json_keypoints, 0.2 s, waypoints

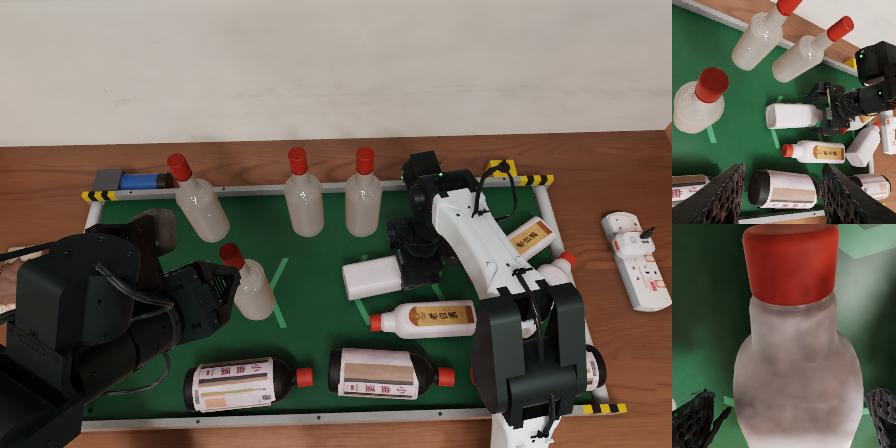R 399 -145 83, -3 21 -98, -98 -17 0, 81. L 261 104 378, 65 -37 -67, 5 -86 51, 43. Camera 78 -37 843, 48 1 -88, -1 -100 -2
{"right": {"points": [403.5, -169.8, 200.6, 449.2, -136.0, 83.4, 349.7, -153.4, 83.2]}, "left": {"points": [183.4, 148.1, 458.9, 262.5, 77.1, 394.7, 259.4, 131.4, 362.2]}}

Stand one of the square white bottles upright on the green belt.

{"right": {"points": [398.6, -161.7, 187.4, 441.7, -126.8, 69.7, 343.5, -146.2, 70.6]}, "left": {"points": [183.3, 147.9, 459.1, 262.4, 76.5, 395.2, 259.3, 131.5, 362.2]}}
